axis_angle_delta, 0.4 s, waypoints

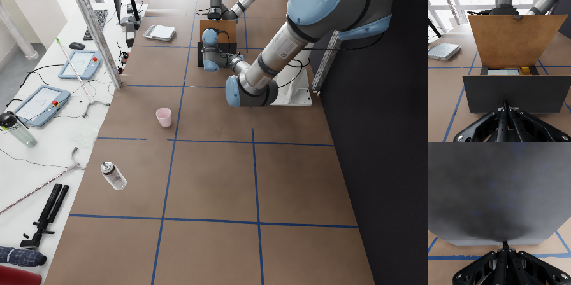R 425 -388 39, 2 66 -75, 100 -3 0, 0. L 430 -198 88, -2 -63 -77, -100 3 0, 0. Camera 372 1111 1020, 2 -57 -82, -100 -3 -1

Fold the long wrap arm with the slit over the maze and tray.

right position: 0.0 0.0 0.0; rotation: -0.16 -0.11 0.98 0.3
left position: 0.0 -2.2 -0.5; rotation: 1.00 -0.02 -0.01 2.8; gripper: 0.0
